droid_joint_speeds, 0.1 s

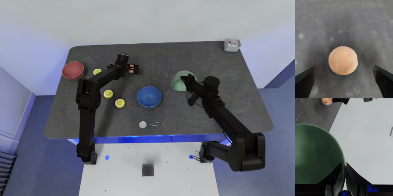R joints 5 66 35 17 -29 -114, 361 -189 235, 79 56 -24, 4 35 94, 4. L joints -19 127 98 -13 -5 -5, 571 120 83, 70 -16 -70, -21 -98 2, 79. Camera -163 -17 920, 51 2 -86, -1 -100 -2

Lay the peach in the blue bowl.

[0.00, 0.00, 0.00, 0.00, 0.00, 0.00, 1.00, 0.00, 0.00, 0.01, 0.00, 0.00, 0.00, 0.09]
